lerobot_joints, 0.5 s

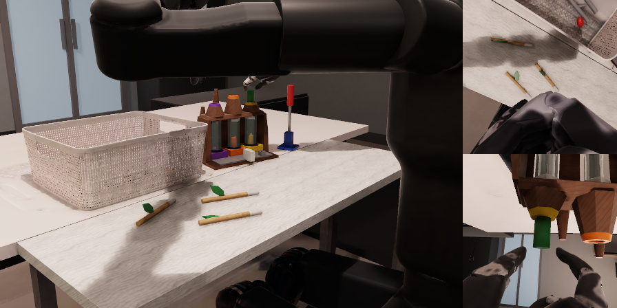R joints -81 -51 82 12 -63 -11 0, 593 -149 188, 76 -17 -62, 17 98 -6, 31, tips 7 93 171, 8 146 180, -12 101 122, -23 102 122, -37 101 124. L joints -77 61 -49 -17 10 -12 -49, 427 179 251, -4 -2 -100, 51 -86 -1, 27, tips 29 109 163, 31 160 168, 30 111 106, 50 114 101, 65 118 97. Camera -250 746 357, 69 -67 -28, -70 -72 0
{"right_j1.pos": -81.4, "right_j2.pos": -51.2, "right_j3.pos": 82.4, "right_j4.pos": 12.1, "right_j5.pos": -63.2, "right_j6.pos": -10.9, "right_j7.pos": 0.0, "right_grip.pos": 34, "right_thumb_x.pos": 6.7, "right_thumb_y.pos": 92.9, "right_thumb_z.pos": 170.7, "right_index_x.pos": 7.9, "right_index_y.pos": 146.0, "right_index_z.pos": 179.6, "right_middle_x.pos": -12.3, "right_middle_y.pos": 101.4, "right_middle_z.pos": 122.1, "right_ring_x.pos": -23.1, "right_ring_y.pos": 101.9, "right_ring_z.pos": 121.5, "right_little_x.pos": -37.0, "right_little_y.pos": 101.4, "right_little_z.pos": 123.6, "left_j1.pos": -76.7, "left_j2.pos": 61.4, "left_j3.pos": -48.8, "left_j4.pos": -16.9, "left_j5.pos": 10.5, "left_j6.pos": -11.8, "left_j7.pos": -48.7, "left_grip.pos": 28, "left_thumb_x.pos": 29.1, "left_thumb_y.pos": 108.6, "left_thumb_z.pos": 162.8, "left_index_x.pos": 30.8, "left_index_y.pos": 160.1, "left_index_z.pos": 167.5, "left_middle_x.pos": 30.1, "left_middle_y.pos": 111.2, "left_middle_z.pos": 106.3, "left_ring_x.pos": 49.6, "left_ring_y.pos": 113.9, "left_ring_z.pos": 101.0, "left_little_x.pos": 65.3, "left_little_y.pos": 117.6, "left_little_z.pos": 96.8}

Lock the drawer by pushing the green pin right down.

{"right_j1.pos": -80.5, "right_j2.pos": -50.0, "right_j3.pos": 84.6, "right_j4.pos": 13.3, "right_j5.pos": -63.5, "right_j6.pos": -8.0, "right_j7.pos": -1.6, "right_grip.pos": 41, "right_thumb_x.pos": 6.7, "right_thumb_y.pos": 93.6, "right_thumb_z.pos": 170.5, "right_index_x.pos": 7.9, "right_index_y.pos": 145.9, "right_index_z.pos": 179.6, "right_middle_x.pos": -12.3, "right_middle_y.pos": 101.4, "right_middle_z.pos": 122.1, "right_ring_x.pos": -23.1, "right_ring_y.pos": 101.9, "right_ring_z.pos": 121.5, "right_little_x.pos": -37.0, "right_little_y.pos": 101.4, "right_little_z.pos": 123.6, "left_j1.pos": -76.7, "left_j2.pos": 61.4, "left_j3.pos": -48.8, "left_j4.pos": -16.9, "left_j5.pos": 10.5, "left_j6.pos": -11.8, "left_j7.pos": -48.7, "left_grip.pos": 36, "left_thumb_x.pos": 29.1, "left_thumb_y.pos": 108.6, "left_thumb_z.pos": 162.8, "left_index_x.pos": 30.8, "left_index_y.pos": 160.0, "left_index_z.pos": 167.5, "left_middle_x.pos": 30.1, "left_middle_y.pos": 111.2, "left_middle_z.pos": 106.3, "left_ring_x.pos": 49.6, "left_ring_y.pos": 113.9, "left_ring_z.pos": 101.0, "left_little_x.pos": 65.3, "left_little_y.pos": 117.6, "left_little_z.pos": 96.8}
